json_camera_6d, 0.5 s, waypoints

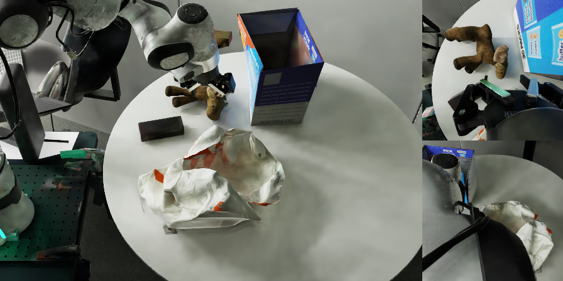R -2 -125 1539, 12 50 86, 97 13 -21, 88. Camera 1179, 1 -65 -76
{"arm": {"position": [-0.002, -0.125, 1.539], "rotation": [0.214, -0.859, 0.465, 0.969, 0.126, -0.213], "gripper": 0.088}}

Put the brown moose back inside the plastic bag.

{"arm": {"position": [-0.004, -0.122, 1.540], "rotation": [0.259, -0.862, 0.435, 0.956, 0.164, -0.244], "gripper": 0.087}}
